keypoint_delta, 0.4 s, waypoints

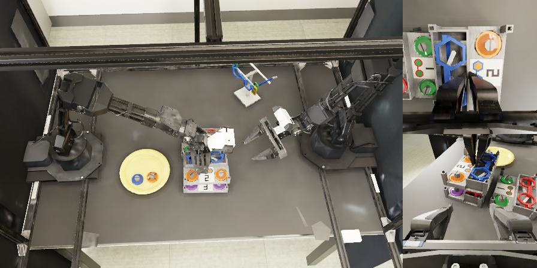R 173 1073 590, -88 32 -35, -36 0 93, 62. L 19 1084 541, 25 97 -1, 4 -2 -100, 3. Camera 1175, 0 86 52, 100 0 0

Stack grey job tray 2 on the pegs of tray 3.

R500500500501500496498500504 L500504497500501505500500496
